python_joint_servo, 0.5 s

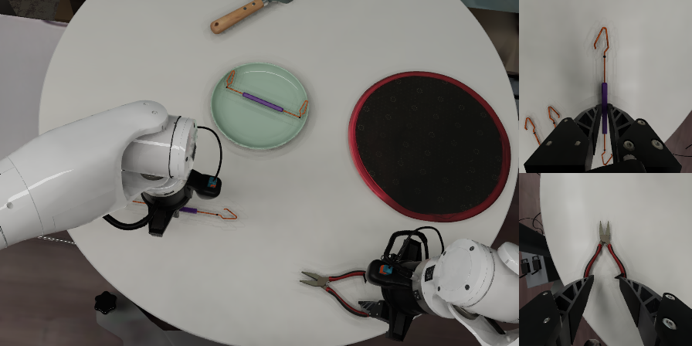R joints -105 -23 74 -121 4 40 51, 270 -215 31, 10 32 -94, 95 -30 0, 44. L joints 22 -58 3 -85 1 44 -67, 414 102 34, 0 1 -100, -99 17 0, 7. Camera 148 0 865, 36 -5 -93, -2 -100 5
right.servo_j([-1.827, -0.396, 1.294, -2.103, 0.068, 0.706, 0.896])
right.gripper.move(0.044)
left.servo_j([0.392, -1.017, 0.044, -1.483, 0.025, 0.775, -1.165])
left.gripper.move(0.007)

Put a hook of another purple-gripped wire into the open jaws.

right.gripper.move(0.043)
left.servo_j([0.408, -1.098, 0.077, -1.617, 0.051, 0.896, -1.154])
left.gripper.move(0.000)
